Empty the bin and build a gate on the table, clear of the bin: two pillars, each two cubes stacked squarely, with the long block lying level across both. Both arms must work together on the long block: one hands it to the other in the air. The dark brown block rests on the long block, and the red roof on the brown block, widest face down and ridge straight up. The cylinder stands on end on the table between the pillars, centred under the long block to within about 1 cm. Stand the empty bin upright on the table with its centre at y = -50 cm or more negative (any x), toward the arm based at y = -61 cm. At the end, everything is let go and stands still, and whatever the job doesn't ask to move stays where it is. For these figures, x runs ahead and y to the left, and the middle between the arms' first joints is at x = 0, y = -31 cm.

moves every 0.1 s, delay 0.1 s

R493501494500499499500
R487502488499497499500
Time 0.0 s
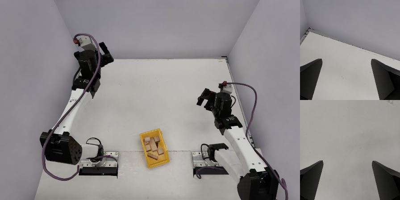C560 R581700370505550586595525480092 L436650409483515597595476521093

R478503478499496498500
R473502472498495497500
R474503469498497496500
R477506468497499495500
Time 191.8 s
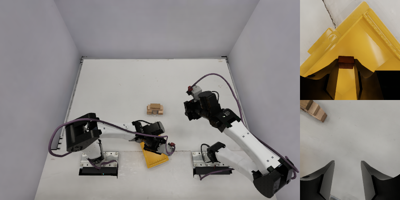C560 R554699352465572560587501548049 L509735310547586479459500409029

L499496500
L499491500
L498485499
L498474499
L499464499499499498490
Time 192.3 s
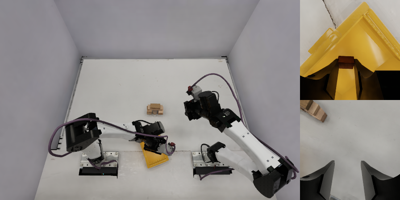C560 R554699352465572560587501548049 L509734310547586479460500408029

L500453497498498495490
L498449495496497493490
L495460494496497494490
R498499499501498503500 L494460492495497494490
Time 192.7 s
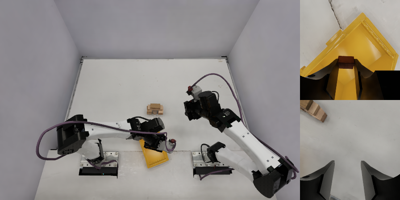C560 R554699352465572560587501548049 L511722310553582480461502408029

R496497497502496505500 L494459492494496494490
R495497497502496505500 L495462492494497495490
R491496493503492510500 L496459497493495490490
R487497490503489513500 L494461500492494487490
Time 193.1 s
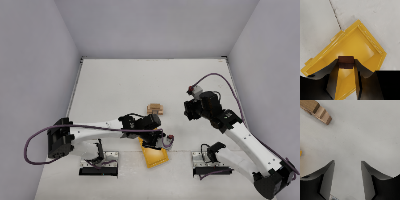C560 R552696352460568561586505551049 L510711309560577479465502406029

R484497486504485517500 L491467505490492484490
R480496484504482519500 L489473509489492481490
R477495483504480520500 L489480510488493480490
R475494483505479521500 L492482511488493478490
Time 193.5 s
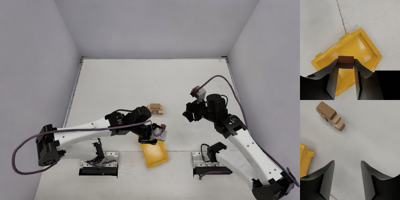C560 R549693349443557560578515560049 L508701313574565480475499403029

R473494482505479521500 L496478511489494476490
R473492482506479522500 L498475511490494474490
R473490482506479522500 L498473511490495473490
R474489482505479523500 L498472512491495473490
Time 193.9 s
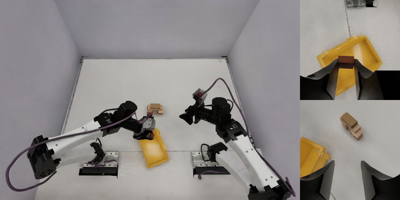C560 R543690345424540551563525574049 L504697318587547484486492401029

R475488482505480524500 L498472512491495473490
R475486481505479524500 L497470512491495473490
R476486481505480524500 L497469513492494473490
R476483480506480524500 L496468514492494473490
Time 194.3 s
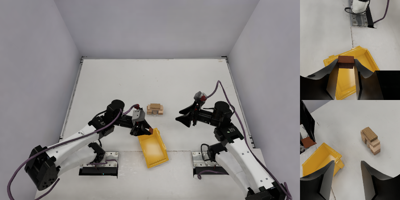C560 R536687341409518538542531585049 L502692324597524490494484401029

R477483481506480524500 L495466514493493472490
R479483482506481524500 L494465515494493472490
R478482481506481523500 L495465515494493473490
R478479480508483523500 L495464515495492473490
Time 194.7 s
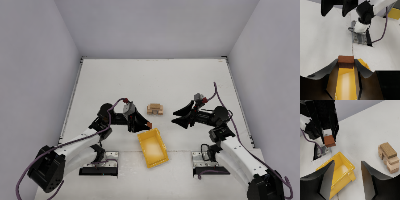C560 R529685338403497523520535591049 L500688329600501498499473404029

R477478482509487519500 L501466509498494477490
R479481484509491516500 L505470504502495482490
R483484488507496512500 L508473502504495486490
R489487494506501509500 L508479502503495489490
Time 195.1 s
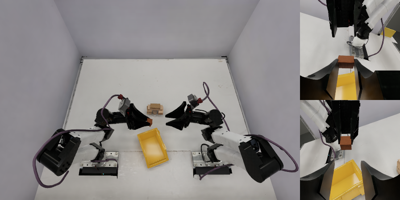C560 R521683333401484505499534594049 L501683332599485502497468405029

R492493500502504506500 L508487504501494492490
R493500504499505503500 L508492507500494495490
R493505507497505502500 L508494507500494496490
R492505508497505501500 L508495507500494496490
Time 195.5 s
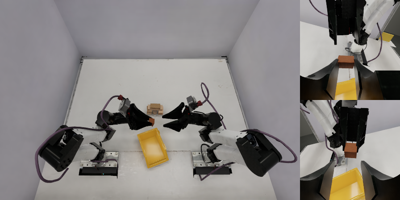C560 R518679330403477501495529596049 L503680331598480501495470405029

R491506508497505500500 L509495508500494497490
R494503508498506500500 L508494508501494497490
R497501509499506500500 L505492508502495497490
R499502510499506500500 L504493509502495497490
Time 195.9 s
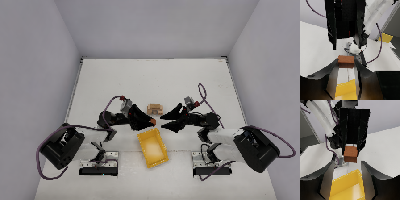C560 R515680330403476502494530595049 L505681330598479502495468405029

R499503510499505500500 L503494509502495497490
R499503509499505500500 L503494509502495497490
R499503508499504499500 L502493508502495497490
R500502507499504500500 L502492507502495497490
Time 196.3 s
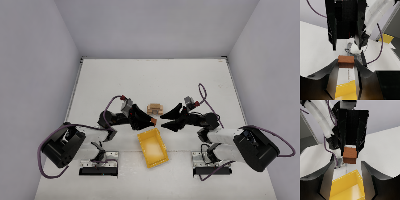C560 R515680331403476504496530595049 L505681331598479503496468405029

R500502505 L501494505502496498490
R500502503 L500496503
R500502501 L500498501
R500503500
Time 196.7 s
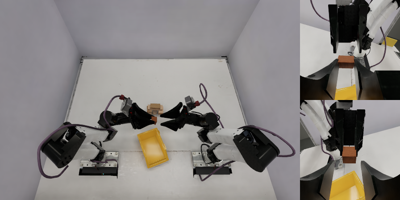C560 R515680332403476507499530595049 L506680333597477506499469405029

R500503499 L500499498
R500502499
R500502499
R500502499 L500502499
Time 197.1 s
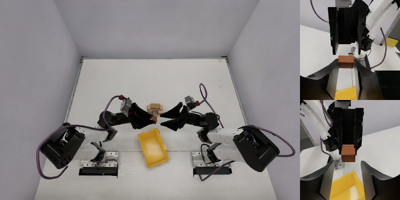C560 R515680333403476507499530595049 L506679333597476507499471404029

L500503499
L500503499
L500503499
L500502499
hold
